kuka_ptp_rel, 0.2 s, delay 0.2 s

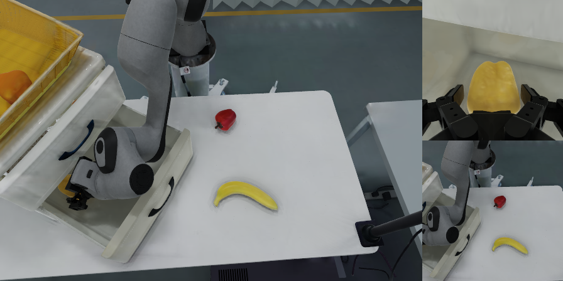R joints -3 56 -21 -82 -44 125 76, 625 -372 59, -22 -75 -62, -96 28 1, 80. Camera 931 7 862, -47 5 -88, 9 100 1

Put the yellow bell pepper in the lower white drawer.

PTP_REL {A1 0.22, A2 0.03, A3 -0.27, A4 -0.10, A5 0.22, A6 0.14, A7 -0.07}
